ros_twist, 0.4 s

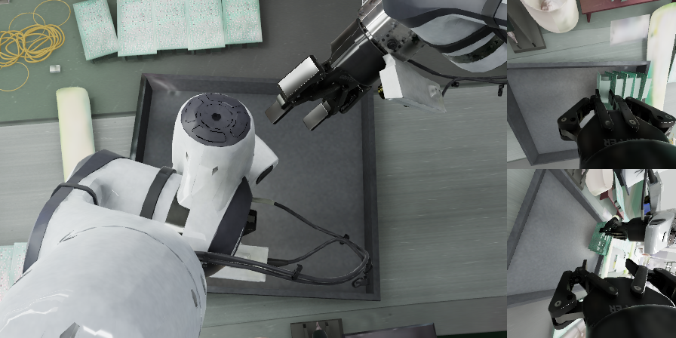R 583 -69 177, -26 70 -67, -23 63 74, 88. L 475 64 66, 1 10 -99, 18 98 11, 24. Camera 148 37 959, 43 -6 -90, -13 -99 0

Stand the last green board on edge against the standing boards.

right_twist: {linear: {x: 0.000, y: 0.000, z: 0.000}, angular: {x: 0.00, y: 0.00, z: 0.00}}
right_gripper: {position: 0.087}
left_twist: {linear: {x: 0.000, y: 0.000, z: -0.007}, angular: {x: 0.00, y: -0.01, z: 0.00}}
left_gripper: {position: 0.039}
